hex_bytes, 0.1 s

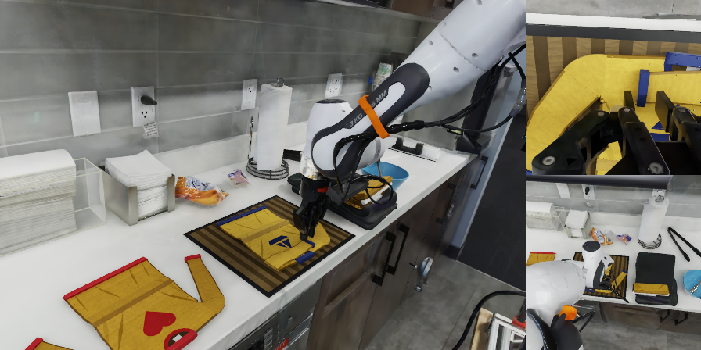R 168 499 779, 1 100 -1, -66 0 -75, 27. Camera 538, 4 41 91, 99 -11 0

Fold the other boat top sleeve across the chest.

7CB7BC7A77FB7F677EB29
